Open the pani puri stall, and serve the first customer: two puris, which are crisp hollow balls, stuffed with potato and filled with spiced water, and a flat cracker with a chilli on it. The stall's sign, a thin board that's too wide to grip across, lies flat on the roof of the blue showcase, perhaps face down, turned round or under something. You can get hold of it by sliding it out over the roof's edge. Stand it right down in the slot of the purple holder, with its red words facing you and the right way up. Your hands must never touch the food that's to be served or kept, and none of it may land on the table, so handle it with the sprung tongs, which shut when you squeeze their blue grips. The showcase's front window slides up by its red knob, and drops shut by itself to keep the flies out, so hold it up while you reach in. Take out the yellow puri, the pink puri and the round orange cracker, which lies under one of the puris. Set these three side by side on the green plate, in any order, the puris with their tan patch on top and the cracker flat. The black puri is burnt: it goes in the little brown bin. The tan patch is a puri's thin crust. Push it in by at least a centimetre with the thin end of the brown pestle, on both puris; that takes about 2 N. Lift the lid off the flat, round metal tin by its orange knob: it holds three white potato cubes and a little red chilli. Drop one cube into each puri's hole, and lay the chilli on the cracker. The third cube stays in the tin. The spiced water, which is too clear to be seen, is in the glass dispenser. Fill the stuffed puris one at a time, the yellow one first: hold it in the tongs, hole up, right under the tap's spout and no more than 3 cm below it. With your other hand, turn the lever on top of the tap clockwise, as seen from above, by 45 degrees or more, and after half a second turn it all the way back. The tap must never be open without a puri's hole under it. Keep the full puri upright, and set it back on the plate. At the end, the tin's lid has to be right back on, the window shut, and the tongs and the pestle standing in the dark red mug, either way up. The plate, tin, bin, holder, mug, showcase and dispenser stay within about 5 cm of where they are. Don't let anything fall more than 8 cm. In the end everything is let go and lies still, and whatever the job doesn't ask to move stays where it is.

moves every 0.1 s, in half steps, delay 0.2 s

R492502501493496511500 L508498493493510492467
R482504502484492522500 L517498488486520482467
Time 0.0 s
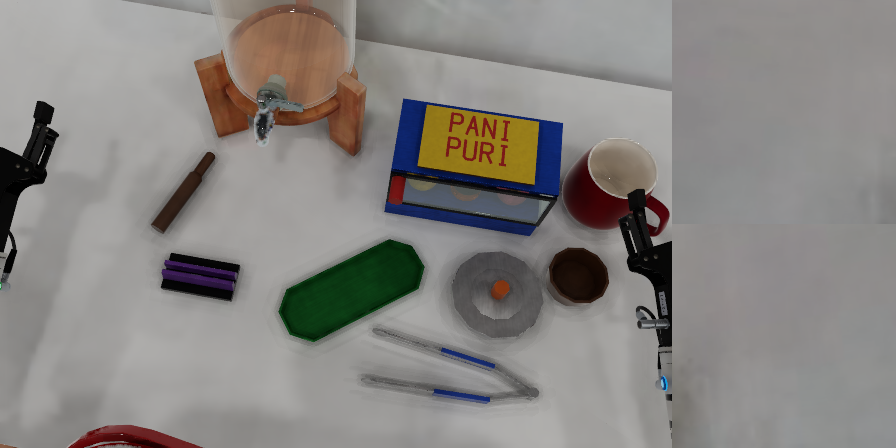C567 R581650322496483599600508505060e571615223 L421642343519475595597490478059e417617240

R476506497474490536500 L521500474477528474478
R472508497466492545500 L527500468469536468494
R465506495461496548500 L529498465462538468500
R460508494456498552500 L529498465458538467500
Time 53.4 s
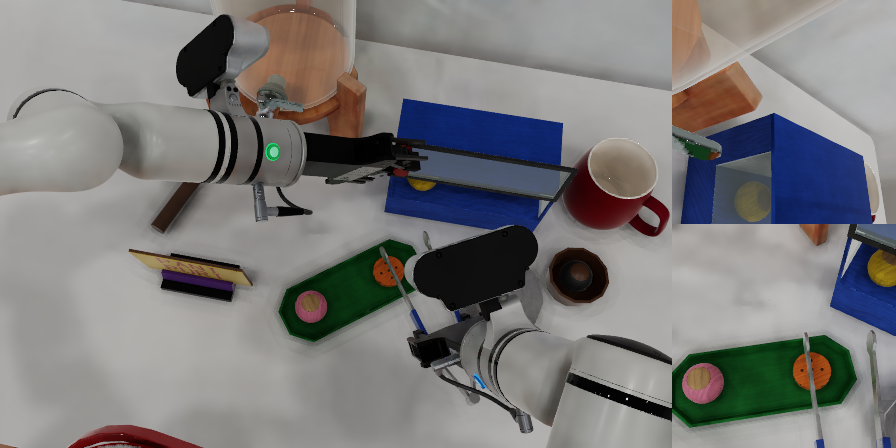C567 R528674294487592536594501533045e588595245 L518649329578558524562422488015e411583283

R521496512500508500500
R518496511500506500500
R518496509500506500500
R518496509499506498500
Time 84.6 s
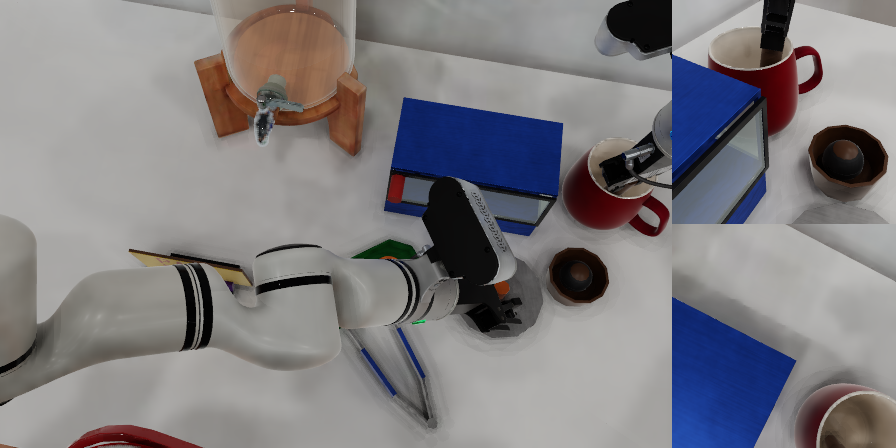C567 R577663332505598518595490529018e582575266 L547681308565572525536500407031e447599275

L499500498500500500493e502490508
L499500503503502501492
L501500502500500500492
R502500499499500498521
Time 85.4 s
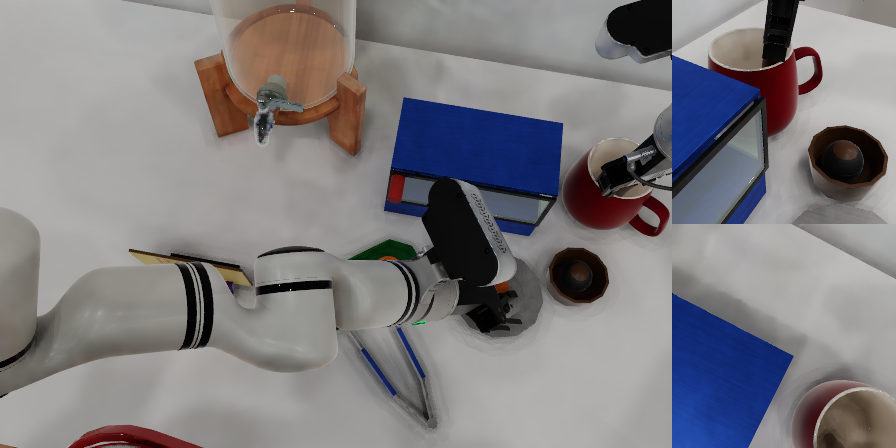C567 R578664331505598517595490529037e583575266 L547681308565572525536500407017e447598276

hold
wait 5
R498472494 L496482499
R496446489 L495466497
R479448475504496513521 L485450499
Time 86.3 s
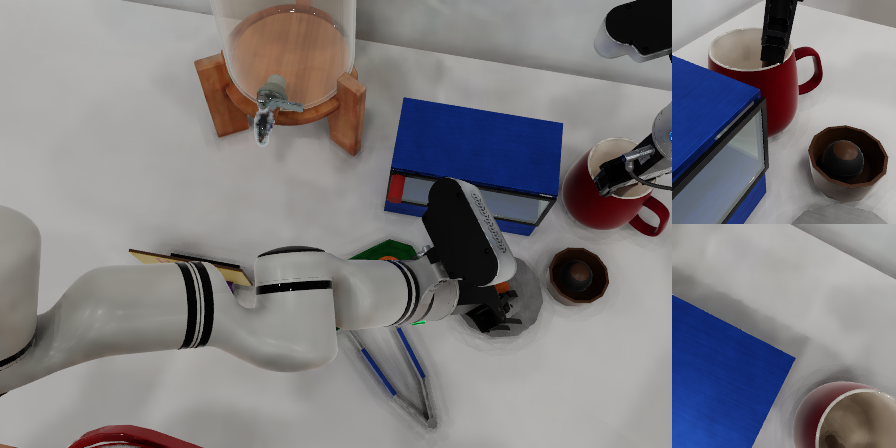C567 R577663331505598517595490529038e583575265 L547680308565572525536500407017e446597276

R462464460506492523521 L472444497
R477482463501496516514 L475460500
R476494466503496516500 L458476501
R460500460507494521500 L441482498
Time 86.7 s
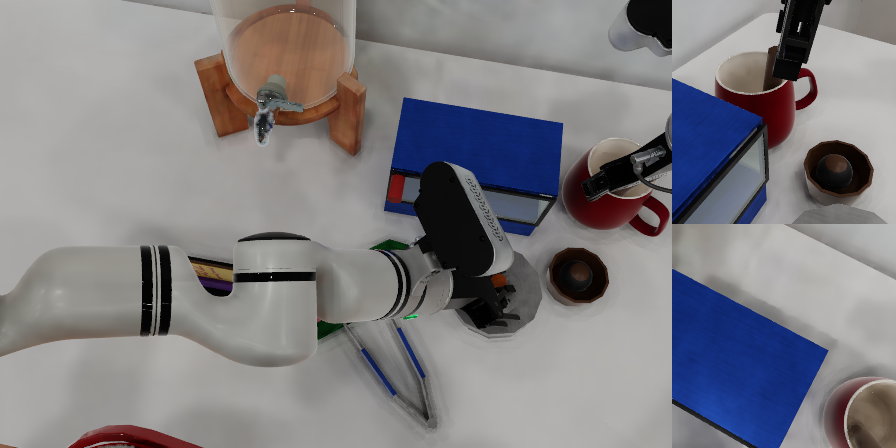C567 R571655326495598519595498532058e591573259 L544671307565572525536500407017e439596279

R457504453507492523500 L429484502
R457510453507492523500 L427484501
R455514452509494520500 L425484497
R452518450509494520500 L423486498501496502490
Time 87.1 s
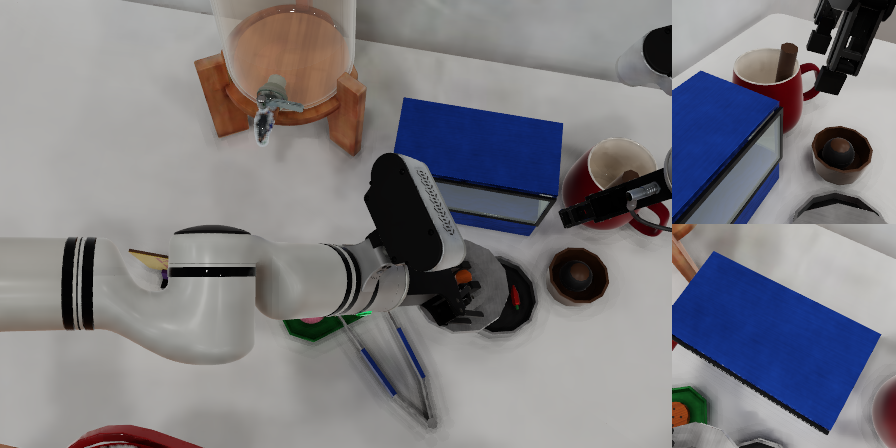C567 R563654318480595523592510537059e597576250 L533667306565572525536500407017e427595280

R471512468506496513500 L451492499e453504484
R471518468508498512500 L454490496e453504479
R457522464513496513500 L442484489
R450532449511494515500 L426486493499496498490
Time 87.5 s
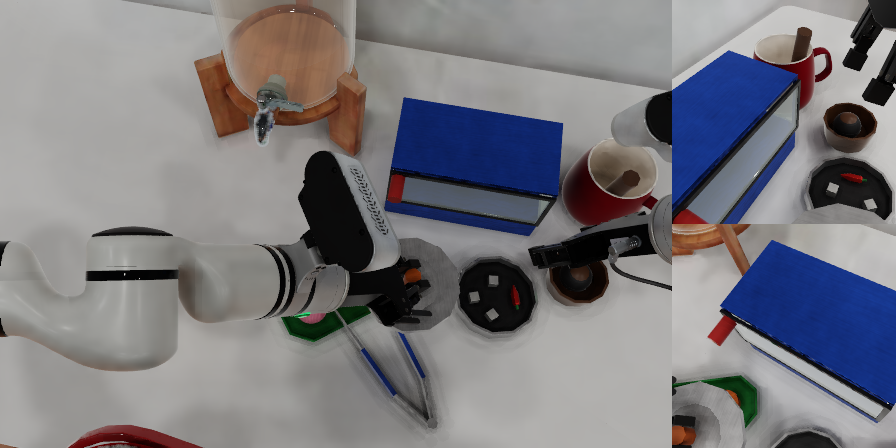C567 R555657311468591528589518541059e601582238 L520665305564572526537501407017e415593278

R468520466508496510500 L451492497
R471524468509498508500 L451490493
R459528465515496506500 L444484489500498500490
R450538451513496508500 L427486490500494500490e438490457
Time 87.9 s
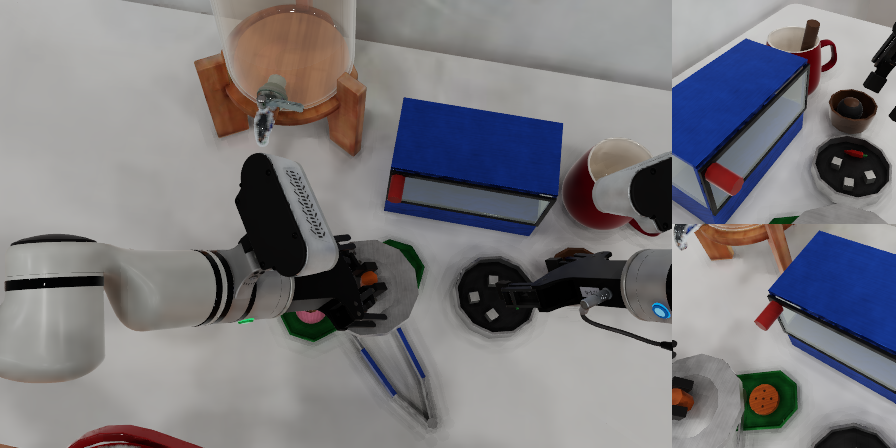C567 R547662304460585534586522546059e601588227 L509662304564572527538500408017e404592274

R467522471511498507500 L451492493e457498464
R469524470511500503500 L451494491498494501490
R459528465517500501500 L443488487
R448536452516500503500 L429488487500494500490
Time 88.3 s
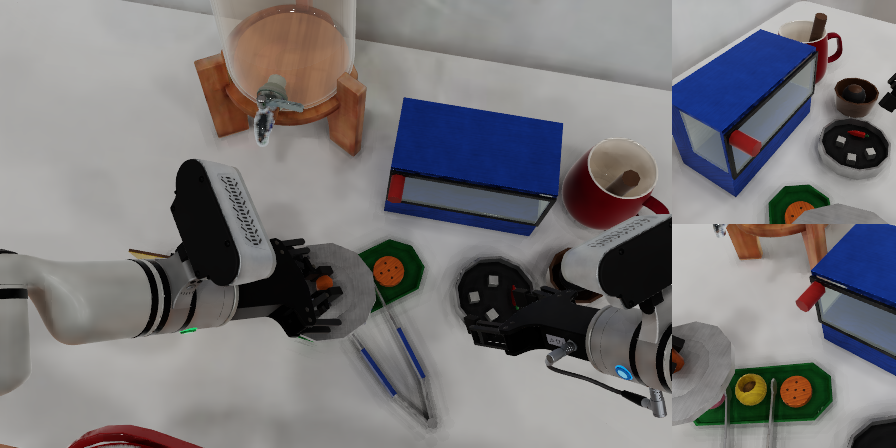C567 R540667297457581540584521550059e598595215 L498660302563572529541500409017e394589268

R468520473511502503500 L451492491e462488460
R466518473512502498500 L451494491500494500490e464490455
R456520468519502494500 L441492488499492498490
R445528453520504496500 L424494487500492500490
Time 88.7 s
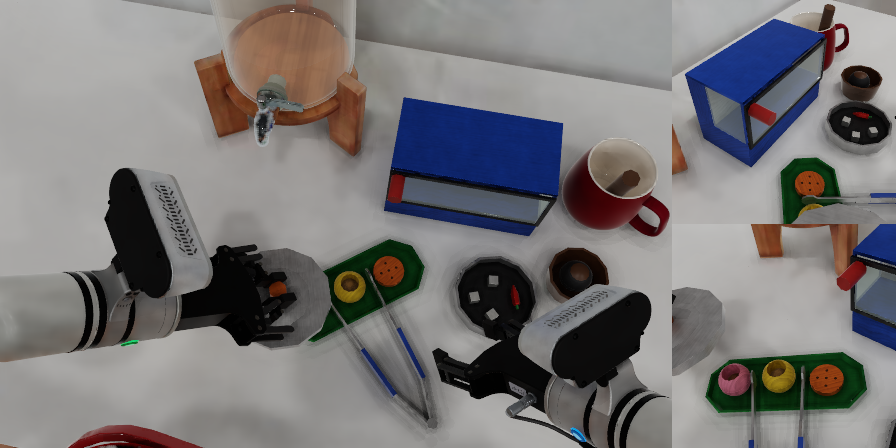C567 R532673290457576548584515552059e591601202 L487658300562572530543501410017e385585261

R467514475515504499500 L453494492
R479510482510504499500 L456498493500494500490
R482508485511504494500 L453498490499492498490
R479510480507504496500 L445500493500492500490
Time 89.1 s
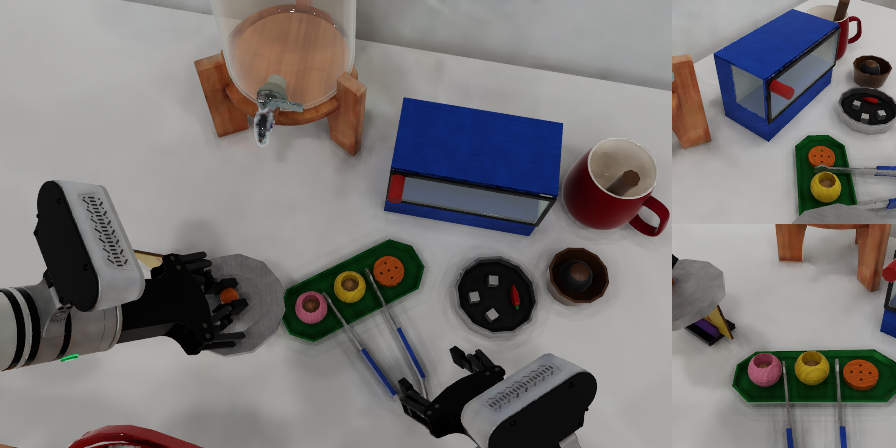C567 R524677284460571558585506552059e579605189 L475657298561572533547501412017e378579252

R483506487508504498500 L456498495500494500490
R488506489 L471498495e488488470
R494504494 L477500495500496500490e491494473
Re485500492 L480500496499494498490
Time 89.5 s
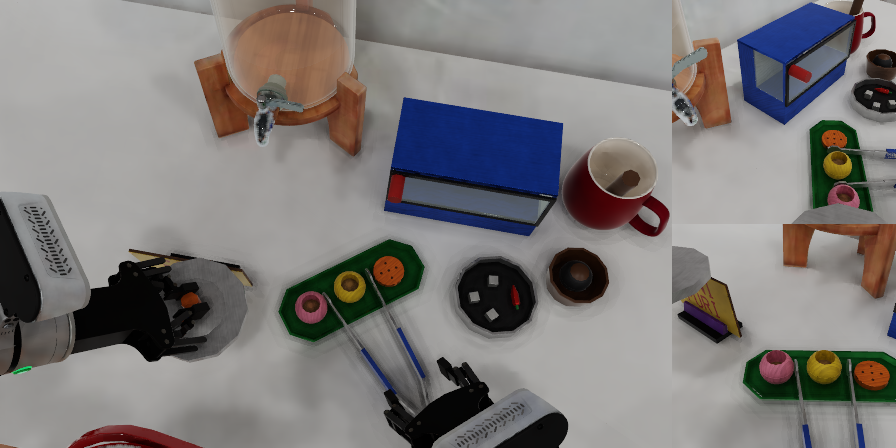C567 R521679281463569562586501551059e571605182 L466657297560572536551501414017e374574246

Re487500494 L482500497
L484500497500498500490
L485500499
L487500498500496500490
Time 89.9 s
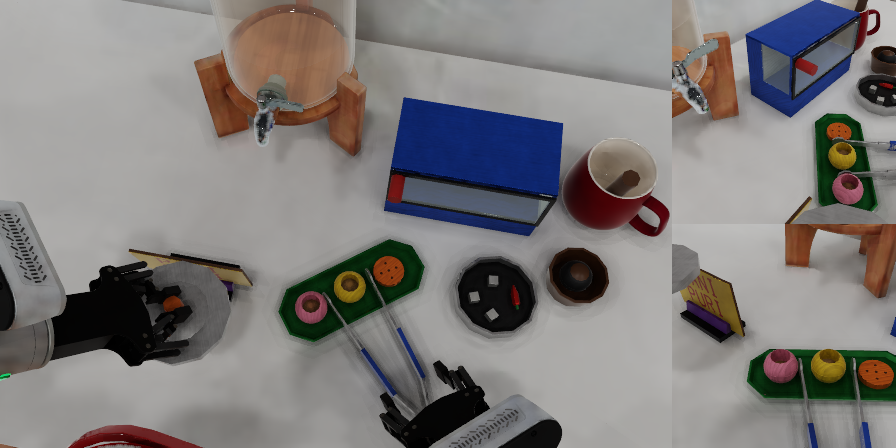C567 R520679280463568563586500550059e568605181 L462657296559572537553501415017e372572243

L487500498
L491500497
hold
hold
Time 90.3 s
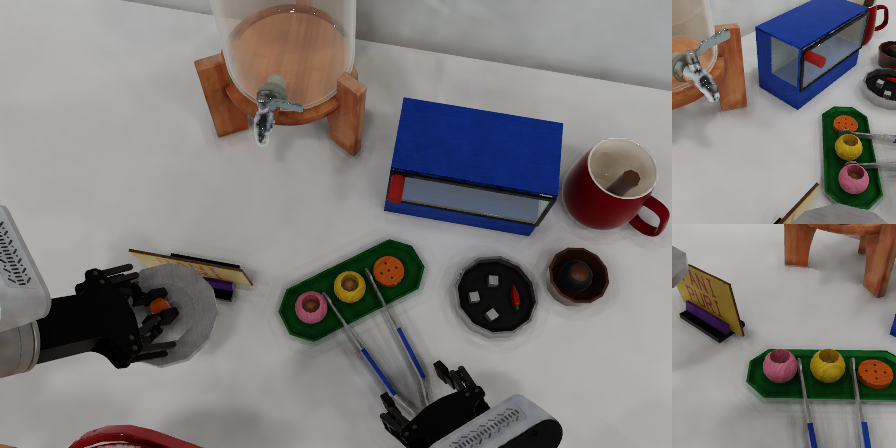C567 R520679280463569563586500550059e568606181 L459658296558572538554501416017e372571241

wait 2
R492514513
R484530528
R480528536
R481522533
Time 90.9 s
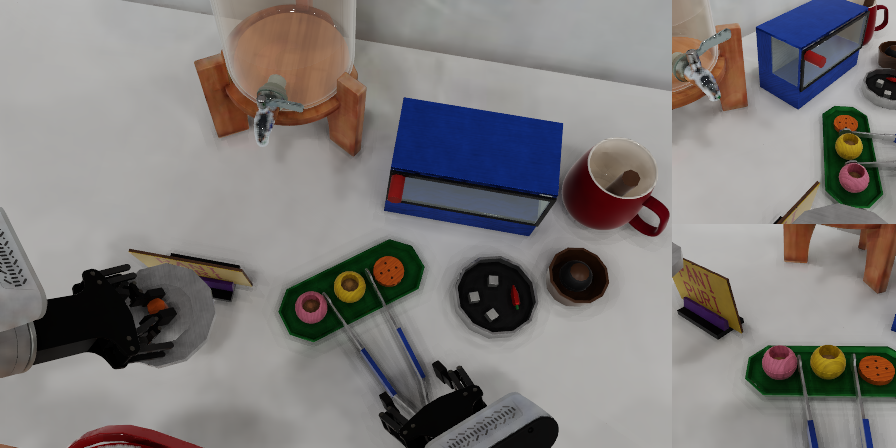C567 R520681281463569562587501550059e567607182 L459658296558572538554501416017e371570241

R483518526
R487518523
R492508515
R496500508
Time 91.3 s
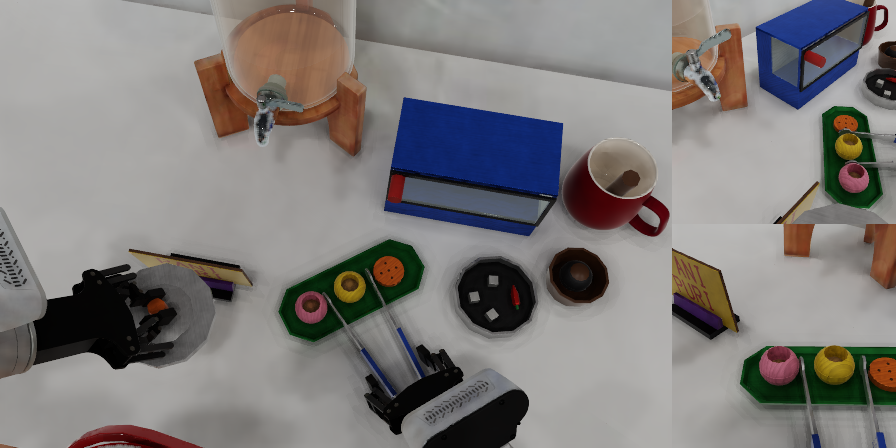C567 R516687287463569562587501550059e564611188 L459658296558572538554501416017e371570241

R497498505502500499484
R499498504502500499484
R501498502502500499489
hold
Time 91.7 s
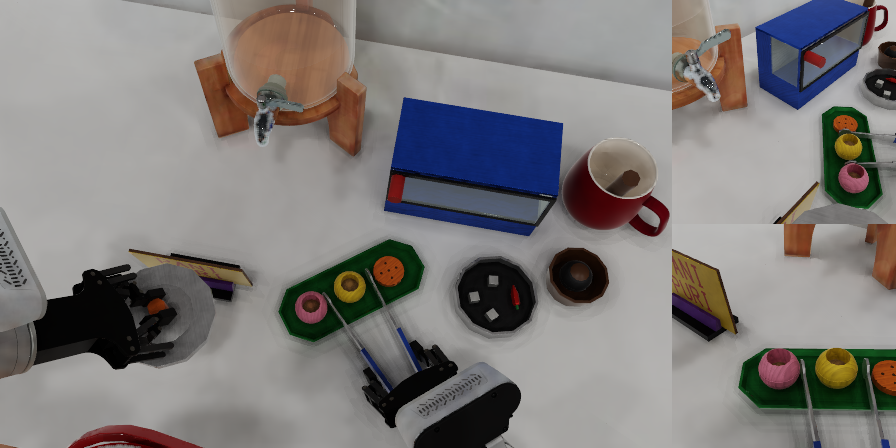C567 R516687288463569563587501550050e563612189 L459658295558572538554501416017e371570241

hold
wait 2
R499474498503500501500
R497448499503500503500
R510438497496500499500
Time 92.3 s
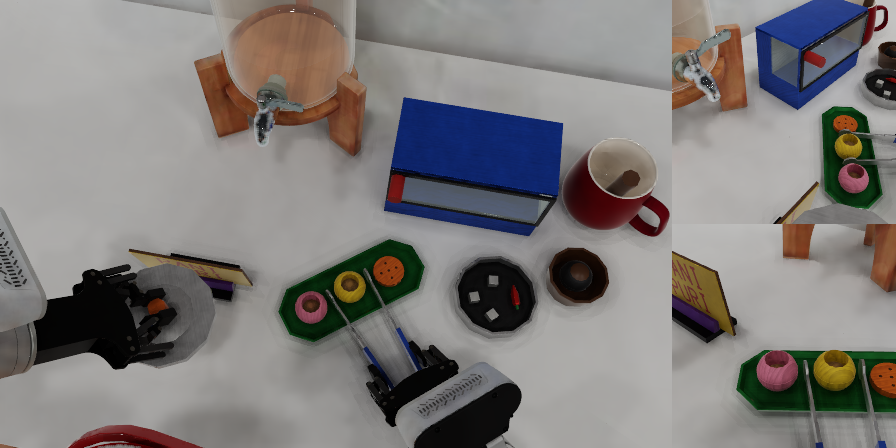C567 R516686288463568563587500550045e563612189 L459658295558572538554501416017e371570241

R524444490485500492500
R534458493475502493485e496514527
R534470500468504500485e513522561
R528474508468508504490
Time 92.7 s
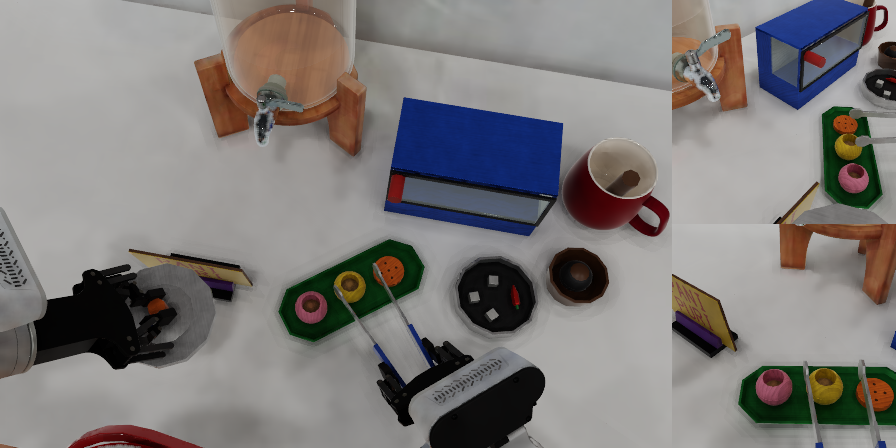C567 R519676286465574558587502549042e564611188 L459658295558572538554501416017e371570241

R526476510468510506500
R525476513470514504500
R527474512470516497500e538500605
R527474512473518494500e534492605
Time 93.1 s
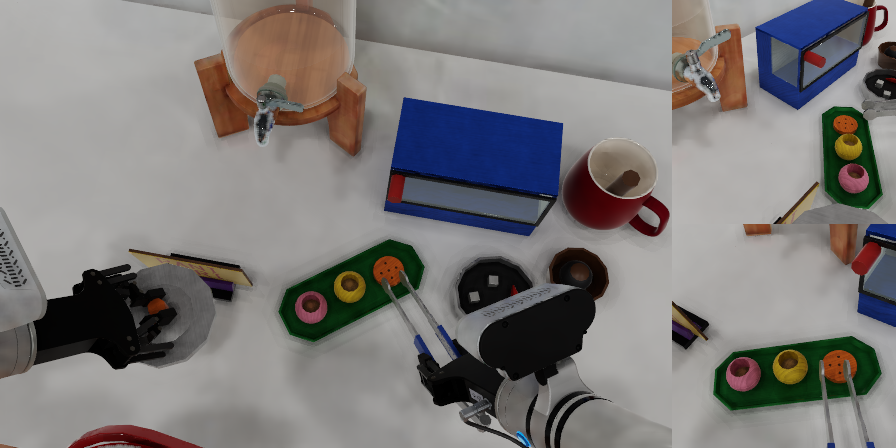C567 R528672287468585541591515539032e568615204 L459658296558572538554501416017e371570241

R536476514477520488500
R535482512479524486500
R531486511482522485500
R518490509491512490500e510484551
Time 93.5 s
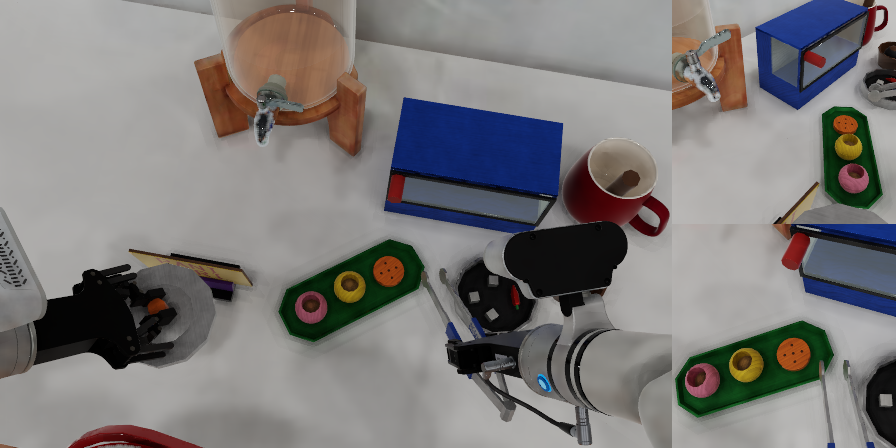C567 R535668289478594528597517520032e572615222 L459658296558572538554501416017e371570241

R513494508493512492500e515482539
R521498506492512490500
R519498506494512489500
R516498505495512491500
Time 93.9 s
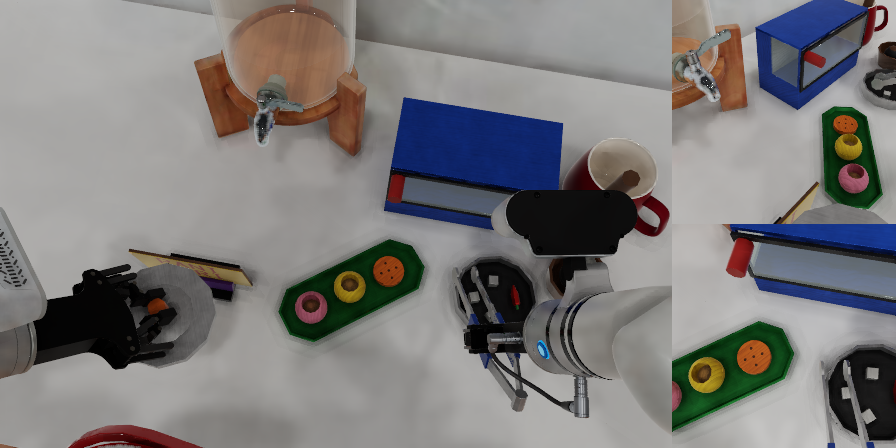C567 R539666290488597522599510507032e573612233 L459658296558572538554501416017e371570241

R505498503496506495500e511486522
R505498503496506495500e516484522
R514500504498508492500
R516500505497510490500
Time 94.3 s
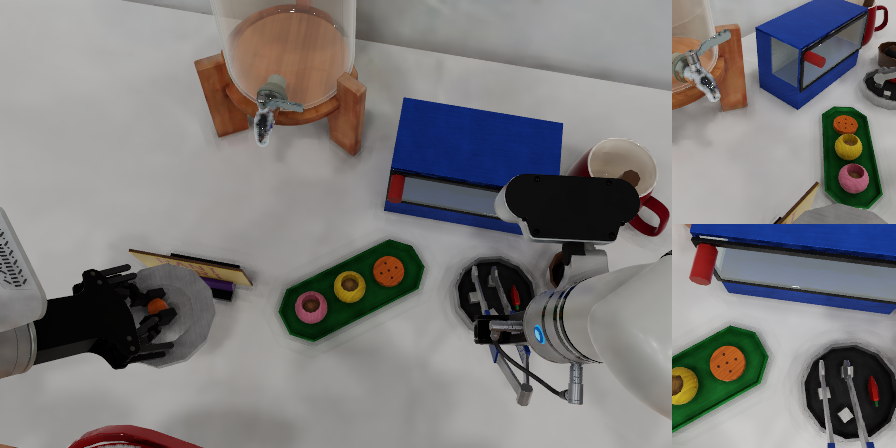C567 R542666291495598519600505499032e573610238 L459658296558572538554501416017e371570241

R509500501496506495500
Re508490512
Re511492507
hold
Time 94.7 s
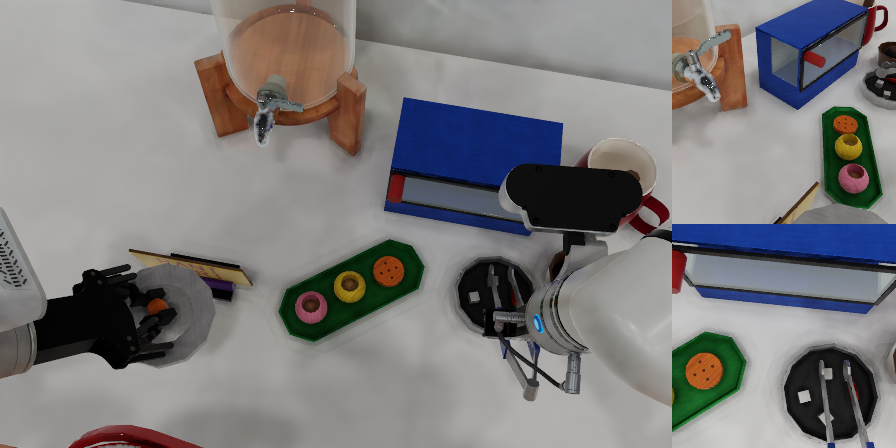C567 R545666291501599517600500493032e573609241 L459658296558572538554501416017e371570241

hold
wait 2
R496514501
R496528501502500499500
R498530501
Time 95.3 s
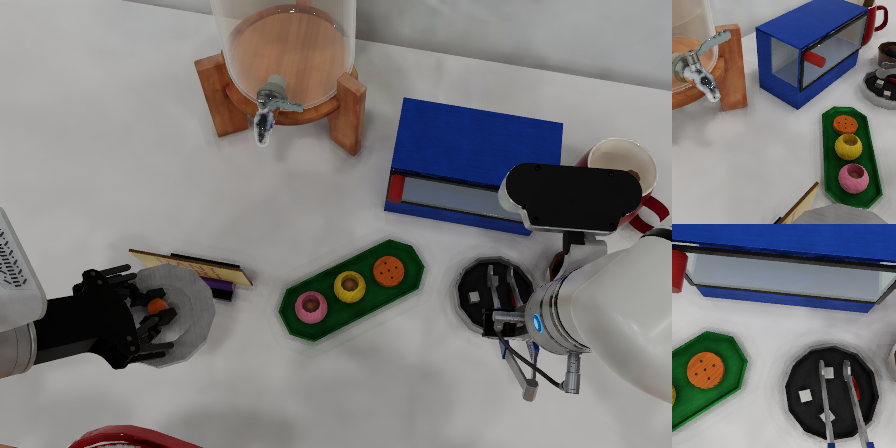C567 R544667291501599517600501494032e574608241 L459658296558572538554501416017e371570241

R499526498
R500516500
R500506500
R500500500500500500488e508496504
